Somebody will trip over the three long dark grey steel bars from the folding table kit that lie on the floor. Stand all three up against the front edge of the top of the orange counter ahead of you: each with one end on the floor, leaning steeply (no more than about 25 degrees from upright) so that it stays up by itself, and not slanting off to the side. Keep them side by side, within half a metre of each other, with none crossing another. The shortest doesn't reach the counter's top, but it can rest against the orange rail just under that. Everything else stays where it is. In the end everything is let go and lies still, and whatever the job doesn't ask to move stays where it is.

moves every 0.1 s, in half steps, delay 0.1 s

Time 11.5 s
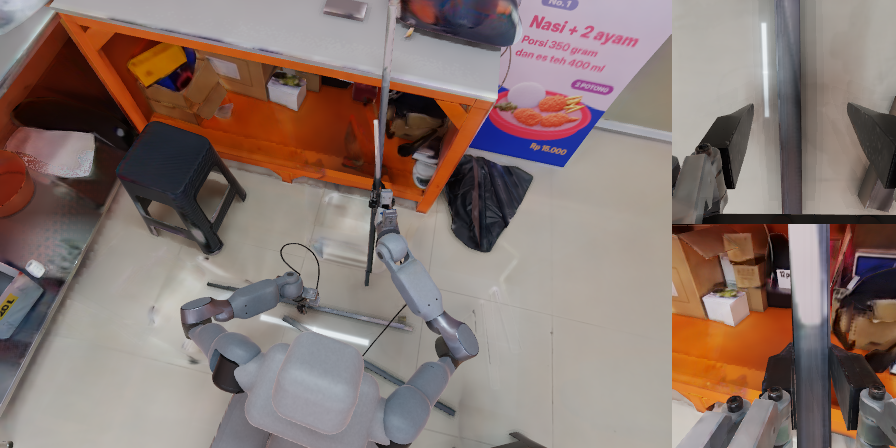C566 R545803437495521598600500505021e599806289 L485935343520598495479499402061e397825306

R502492561513520499490e450496547
R512490564515524499490e446492549
R503488559515520499490
R502496533507510497490
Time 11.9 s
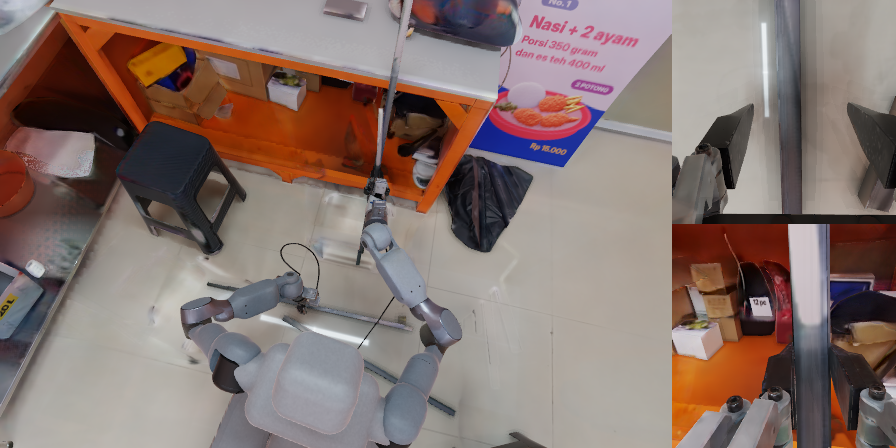C566 R545801448509512599600501491021e588806297 L485935343520598495479499402061e397825306

R506498526506510498490
R507492529507512497490
R499490530508510499490
R503494525506508500490
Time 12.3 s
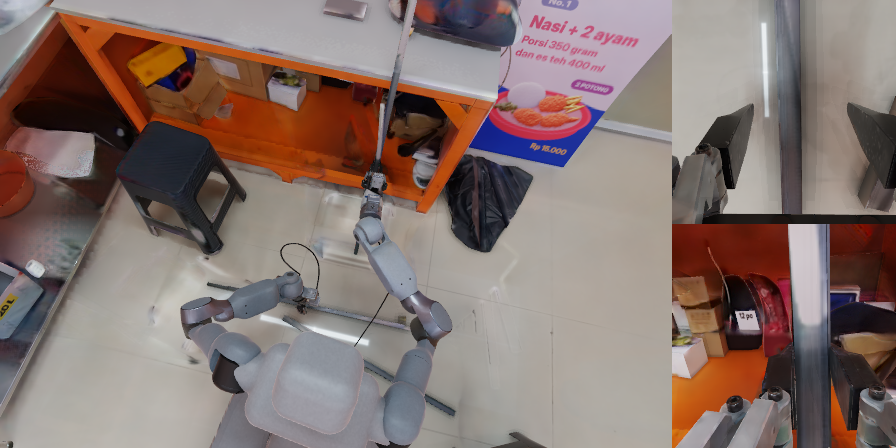C566 R545801454515508599599500485021e582805302 L485935343520598495479499402061e397825306

R505496519506508498490e486480518
R502494510504504499490e499478513
R497490510505502496490
R501490513506504498490
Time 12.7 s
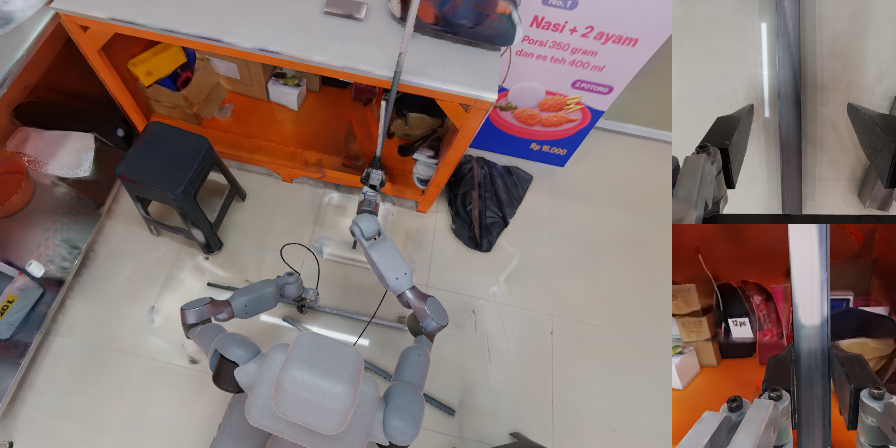C566 R546801456518506598598500482021e579803305 L485935343520598495479499402061e397825306

R501494515506506498490
R499492515506506498490
R500494511504504499490
R500494506e501484508
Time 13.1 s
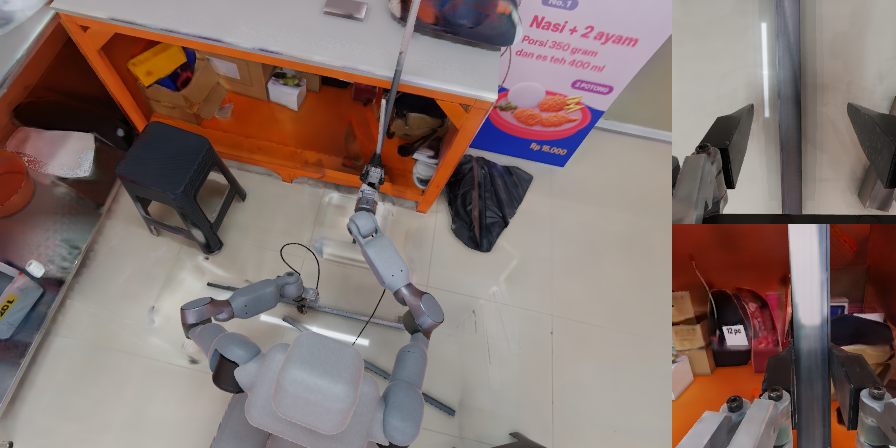C566 R546800459521504598598500479021e576801307 L485935343520598495479499402061e397825306

R501494502e505484507
R503490501
R504494499
R502496499
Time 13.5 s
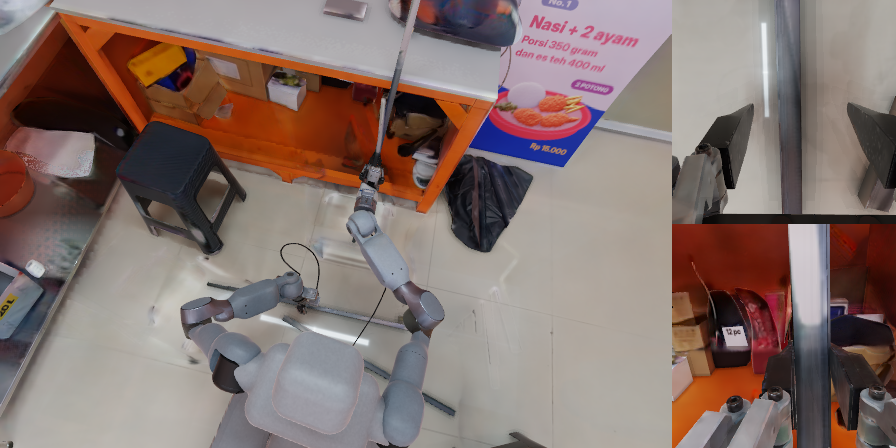C566 R546800459522503598598500478021e576800308 L485935343520598495479499402061e397825306

hold
hold
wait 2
R499504498500500500507
R499510498
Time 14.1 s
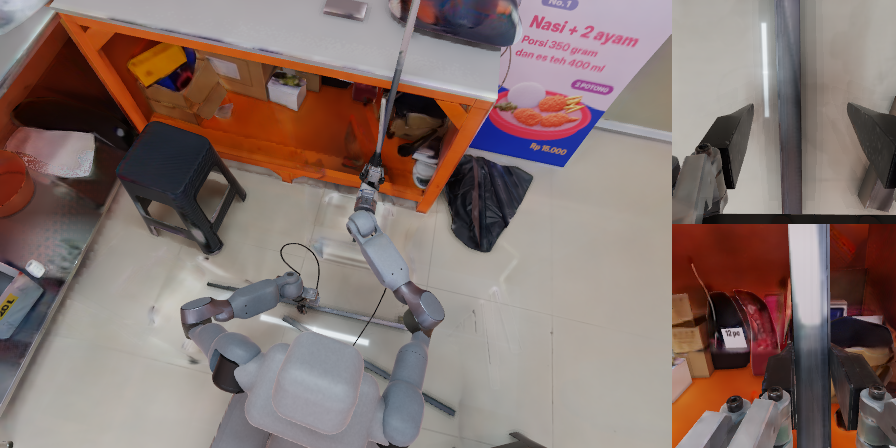C566 R546800459522503598598500478021e576800308 L485935343520598495479499402061e397825306

R499512498
R499518496
R499520496
R500518496e507492502
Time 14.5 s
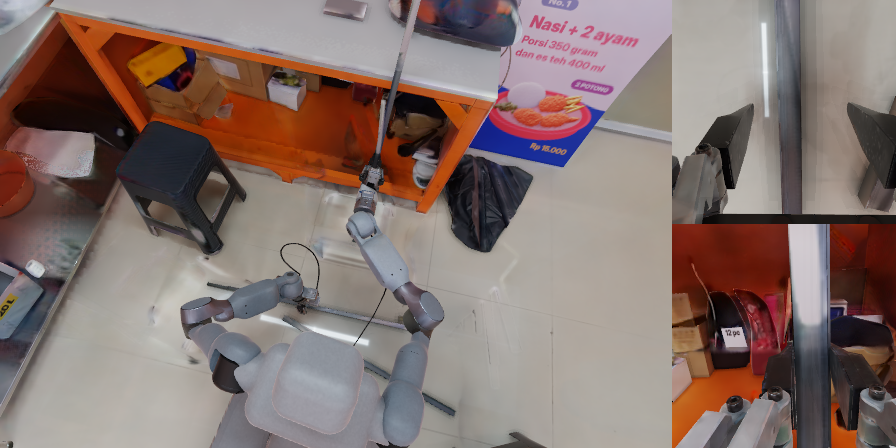C566 R546802459522502598598500478021e577800307 L485935343520598495479499402061e397825306

R500518496e507490502
R501510497
R497508499
R500500500
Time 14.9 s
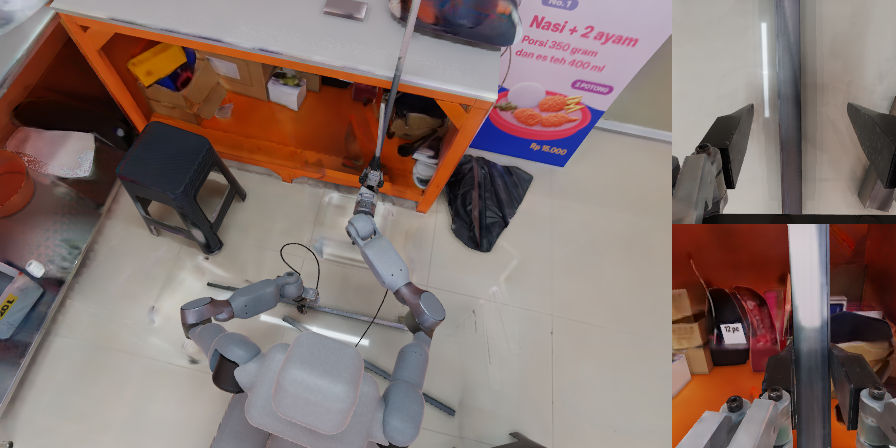C566 R546804458522502598598500478021e577800307 L485935343520598495479499402061e397825306

hold
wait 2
R500504506
R502508512
R504510516496500501500
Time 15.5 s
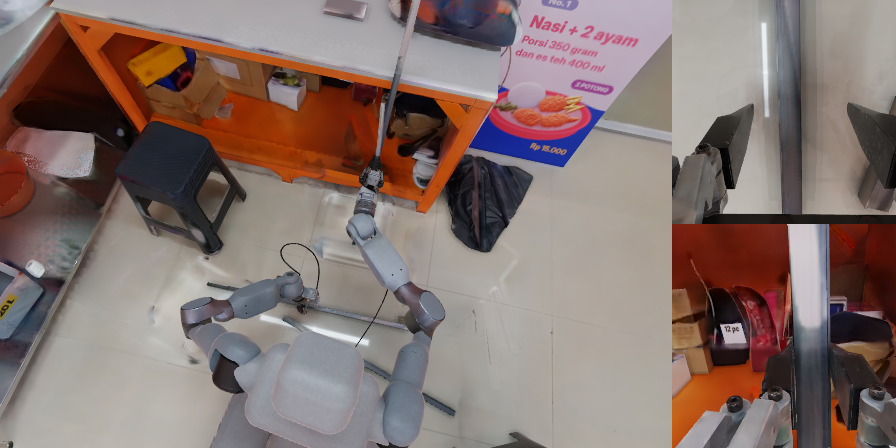C566 R546804459522502598598500478021e577799308 L485935343520598495479499402061e397825306

R504510516
R502508512
R498508507
R499508503498500501526e500488506
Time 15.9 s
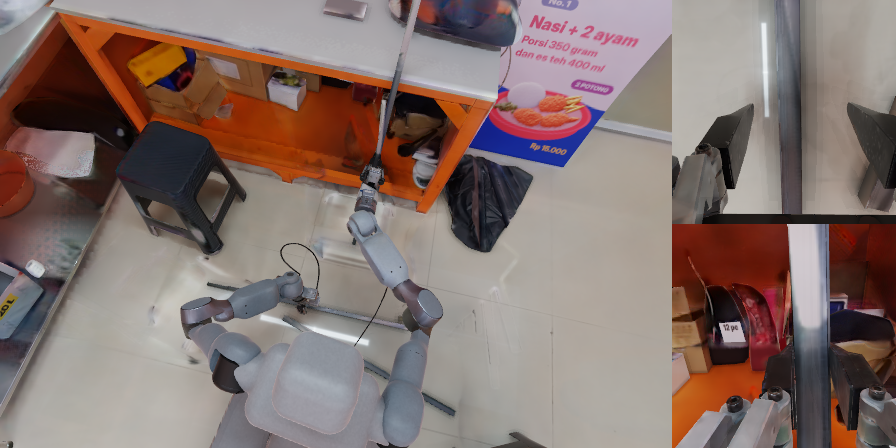C566 R547805461522504597598500478021e575798309 L485935343520598495479499402061e397825306

R498508501498500501526e502488506
R500508500497500499519
R504512499497500499505
R504512499
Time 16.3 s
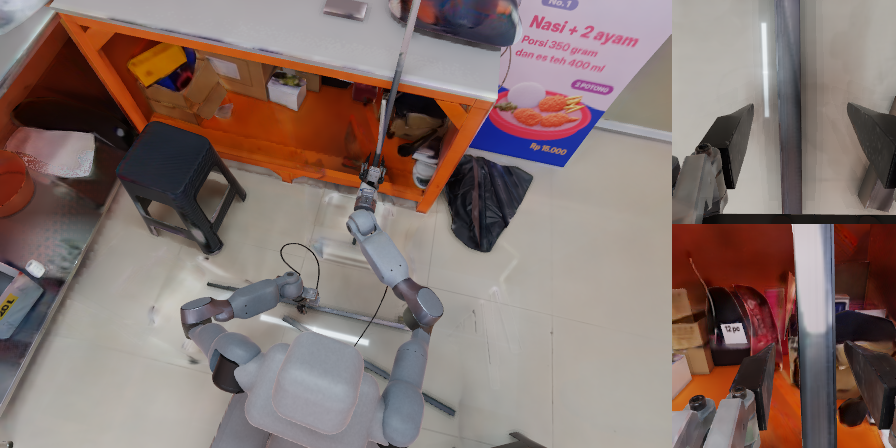C566 R547804462522504598598501478045e575797309 L485935343520598495479499402061e397825306

R502512499
R498510501
R494506479498500501515
R488502457498500501515
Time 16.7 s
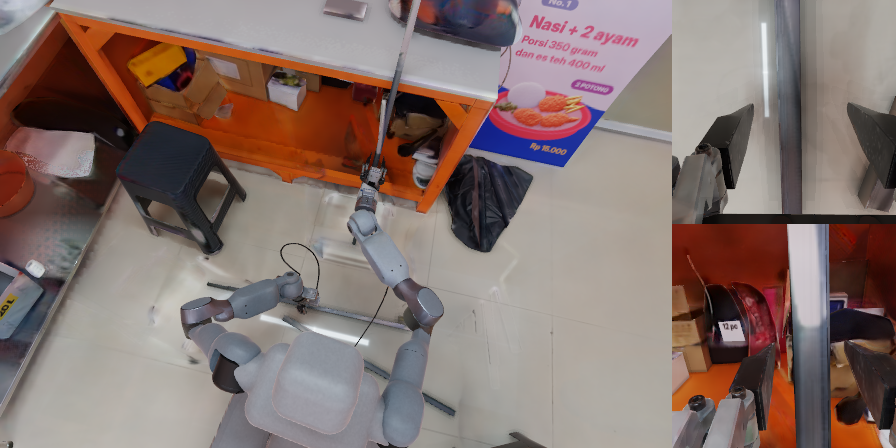C566 R547805460522505597597500478049e578798308 L485935343520598495479499402061e397825306

R482508425492494497511
R478514403487488494500
R479526384477480490500
R475538374469472486500
